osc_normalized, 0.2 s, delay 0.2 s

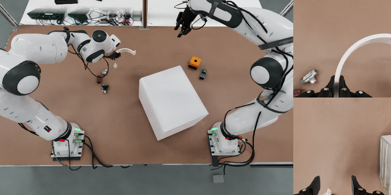R 548 -195 377, -1 31 -95, -96 -27 -8, 55. L 492 233 187, 33 -2 -94, 0 -100 2, 10. Camera -220 21 1130, 40 -2 -92, -1 -100 2

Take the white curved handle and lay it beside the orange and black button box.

[-0.007, 0.132, -0.052, 0.045, 0.029, -0.124, -0.22, -0.039, -0.165, 0.004, -0.003, 0.003, 0.012, 1.00]
